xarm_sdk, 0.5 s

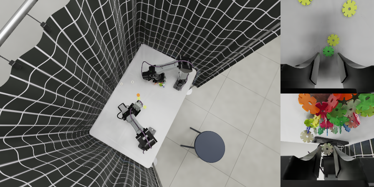R 137 -210 71, -32 -19 -93, 48 -88 2, 30. L 222 176 33, -8 -48 -87, -99 16 1, 44. Camera 118 252 1385, 10 -18 -98, -85 -52 1
right.set_servo_cartesian([136.7, -210.0, 71.4, 178.8, 21.8, 28.1])
right.set_gripper_position(291)
left.set_servo_cartesian([221.9, 175.9, 33.5, 179.6, -29.4, -99.1])
left.set_gripper_position(428)

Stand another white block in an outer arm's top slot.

right.set_servo_cartesian([142.7, -207.3, 56.8, 177.7, 21.2, 27.1])
right.set_gripper_position(0)
left.set_servo_cartesian([222.0, 175.9, 33.5, 179.7, -29.4, -99.2])
left.set_gripper_position(431)
